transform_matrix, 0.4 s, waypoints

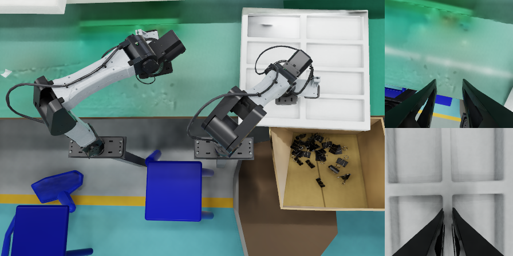R 183 -458 42, 7 -38 -92, -100 4 -9, 15. L 245 -12 161, 36 9 -93, 22 -98 -1, 48. Camera -140 -198 1041, 20 8 -98, 2 -100 -7
right matrix: -0.071 -0.995 0.065 0.183 -0.924 0.041 -0.381 -0.458 0.376 -0.087 -0.922 0.042; gripper: 0.015
left matrix: 0.905 0.218 0.365 0.245 0.198 -0.976 0.092 -0.012 0.376 -0.011 -0.927 0.161; gripper: 0.048

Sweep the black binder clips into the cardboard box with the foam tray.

right matrix: 0.016 -1.000 0.009 0.239 -0.910 -0.018 -0.414 -0.463 0.414 -0.002 -0.910 0.047; gripper: 0.000
left matrix: 0.906 0.216 0.363 0.245 0.192 -0.976 0.100 -0.012 0.376 -0.021 -0.926 0.161; gripper: 0.050
